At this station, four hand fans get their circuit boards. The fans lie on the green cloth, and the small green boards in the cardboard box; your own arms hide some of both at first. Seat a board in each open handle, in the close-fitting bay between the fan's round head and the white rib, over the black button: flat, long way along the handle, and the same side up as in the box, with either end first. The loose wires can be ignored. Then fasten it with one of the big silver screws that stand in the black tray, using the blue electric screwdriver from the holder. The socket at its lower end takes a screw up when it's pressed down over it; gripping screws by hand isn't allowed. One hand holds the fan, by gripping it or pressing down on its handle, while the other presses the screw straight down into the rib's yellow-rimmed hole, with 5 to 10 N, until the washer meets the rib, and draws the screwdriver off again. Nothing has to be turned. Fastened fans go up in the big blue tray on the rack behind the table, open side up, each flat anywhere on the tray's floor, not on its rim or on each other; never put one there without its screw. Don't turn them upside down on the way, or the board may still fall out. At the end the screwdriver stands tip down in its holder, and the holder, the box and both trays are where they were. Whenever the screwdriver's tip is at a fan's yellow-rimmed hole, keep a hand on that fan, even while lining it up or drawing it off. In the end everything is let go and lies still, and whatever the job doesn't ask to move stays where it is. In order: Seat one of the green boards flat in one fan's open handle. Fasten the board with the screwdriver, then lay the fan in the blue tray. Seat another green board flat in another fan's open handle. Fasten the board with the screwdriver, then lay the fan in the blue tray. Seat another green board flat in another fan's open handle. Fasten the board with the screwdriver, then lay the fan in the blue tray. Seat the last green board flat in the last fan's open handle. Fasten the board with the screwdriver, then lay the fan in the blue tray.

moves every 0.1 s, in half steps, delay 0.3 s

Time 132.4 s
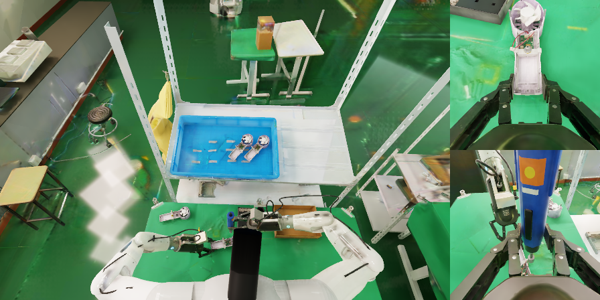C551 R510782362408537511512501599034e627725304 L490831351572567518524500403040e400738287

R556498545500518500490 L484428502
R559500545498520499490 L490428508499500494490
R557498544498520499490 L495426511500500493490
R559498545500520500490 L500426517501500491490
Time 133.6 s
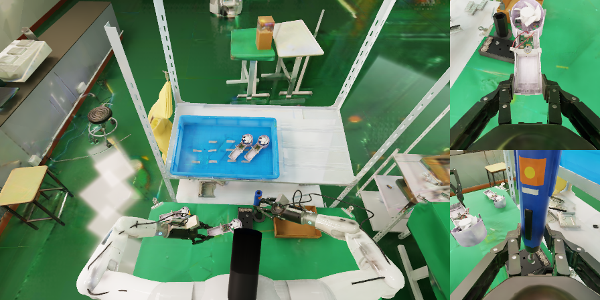C551 R544779389419537546549501587034e635720291 L487794357580557517524496403040e394726289

R515560513 L509426523501496491490
R503548502 L509426523501496491490
R498524499 L508428520501496491490
R498512499 L507428522501496491490
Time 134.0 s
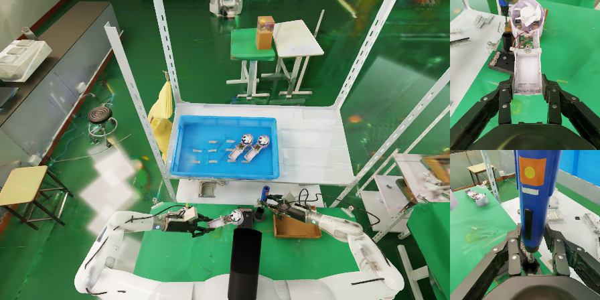C551 R553784396424537554558500582034e634722290 L488780361583553519526495404040e394723291

R498516499 L508428524503496492490
R498514499 L508428527503494492490
R498514499 L510430528503494492490
R501514498 L508434534503492495490
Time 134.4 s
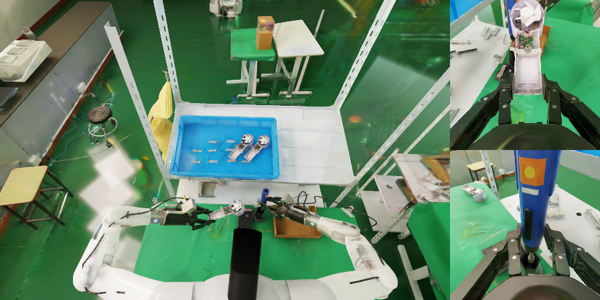C551 R553790396424537553558500582034e632725292 L489767365585548522529493405040e393720292

R499516497 L508436542503492495490
R498514499 L507442546502492497490
R498516499 L508446552502490497490
R498514499e493516496 L509454554503488499490
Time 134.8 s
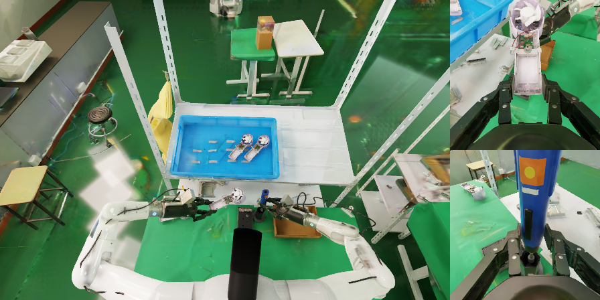C551 R553792396424537553558500582034e631727292 L490754372585544528534492406040e393717294

R499516497 L508460559502488501490
R499516497 L509468562503488502490
R499518497 L508472566503488502490
R498516499 L507480568502488504490
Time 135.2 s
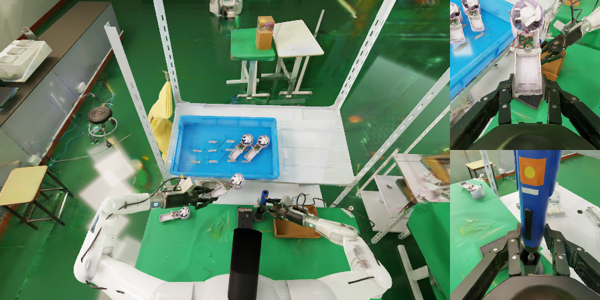C551 R553794396424537554558500582034e630729292 L491745381584543534541492409040e394715298

R498516496 L506482569502486504490
R499516497 L506490569503486507490
R499516497 L506494569503486507490
R498516499 L508494571503486507490
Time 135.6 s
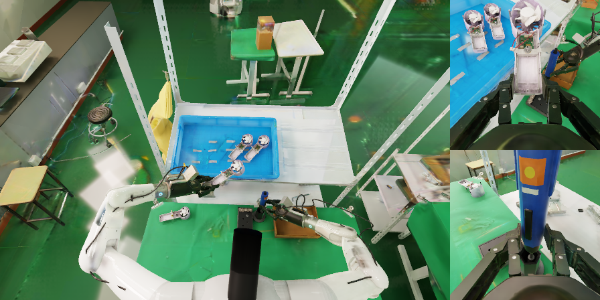C551 R553797396424537554558500582034e629732293 L492739396578544543551494414040e397712306

R498516496 L508496571503486507490
R499516497 L508496571502486508490
R499516497 L505496571502486508490
R498514499 L507494572503486507490
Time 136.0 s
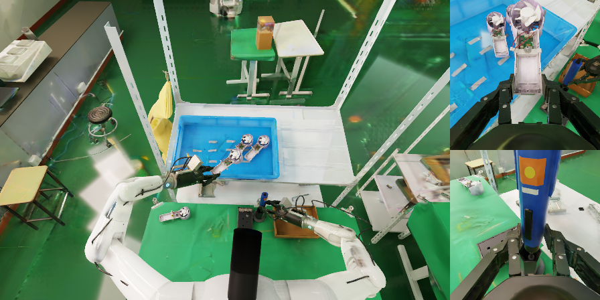C551 R553799397424537554558500582034e628733293 L492739408572547551559496420040e400709311

R498514499 L508496571503484507490
R499516497 L508498571503484507490
R501516498 L508496571503486507490
R503518499 L506504569503486507490
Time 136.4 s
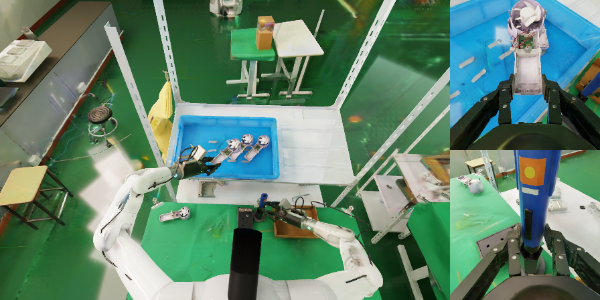C551 R553802396424537553558501582034e626735294 L492739425562550560569500428040e407705320

R503518499 L507510568503484507490
R501516498 L507530558503488507490
R498514499 L508542549503490507490
R498514499 L508556532501492503490
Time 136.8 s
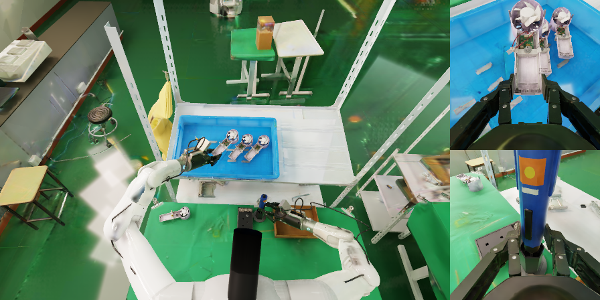C551 R553805396424537553558501582034e625737295 L492740439552552567577504437040e414703327

R498512499 L508552517e517538507
R498510499 L505544511501498503490
R500506500 L506522506
R500504500 L509516504
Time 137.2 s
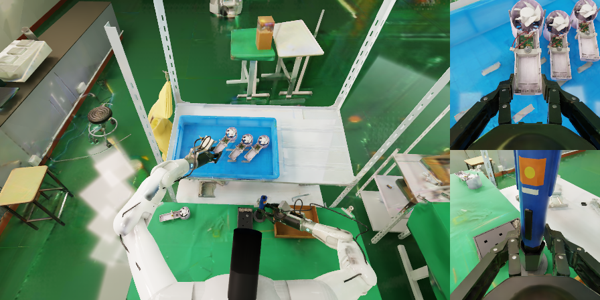C551 R553808396424537554558501582034e623738296 L492748448546553572582507443040e419706330

R500504500 L508518503
R498504499 L506524502
R498504499 L506520502
R498504499 L505516503
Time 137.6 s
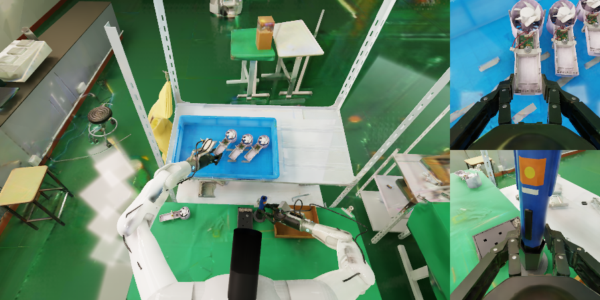C551 R553809396424537553558501582034e623739297 L492753449544553572582508444040e421710331

R498506499 L503516502
R498504499 L504516501500500500490
R498504499 L507516500
L507510500
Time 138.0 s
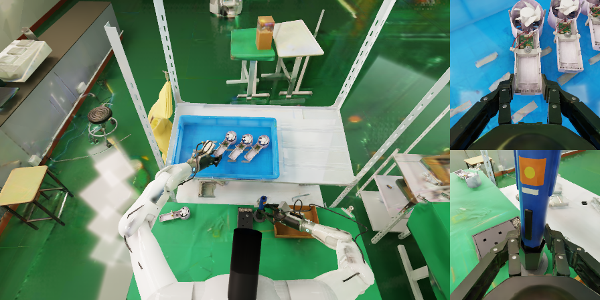C551 R553809396424537554558501582034e622739297 L492757450544553572582508444040e421712331

L507502500
L506500499
L506500499
L506500499
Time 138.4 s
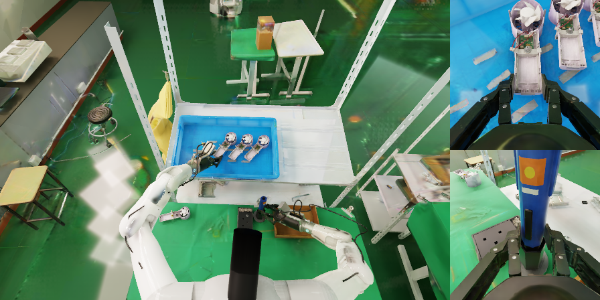C551 R553810396424537554558501582034e622740297 L492759450544553572582508444040e421713331

L504500498
hold
hold
hold
hold
